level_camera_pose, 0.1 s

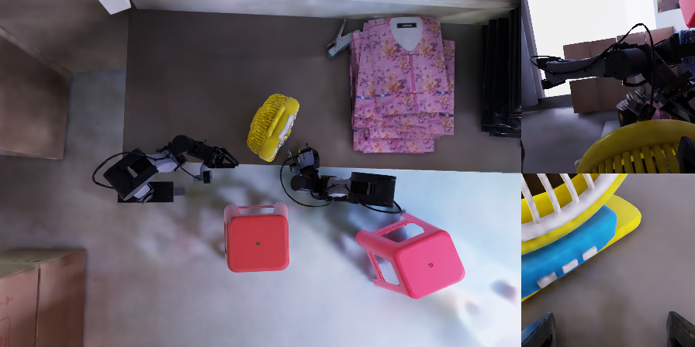R 191 1456 152, -29 48 83, 93 -5 35, 70. L -54 1299 86, 93 -4 -38, 10 99 13, 98. Camera 1487, 3 100 4, 100 -3 0
R548864288471548583593495535070 L486825271593496462510599513098

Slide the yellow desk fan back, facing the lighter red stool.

R540864291466545582592498539069
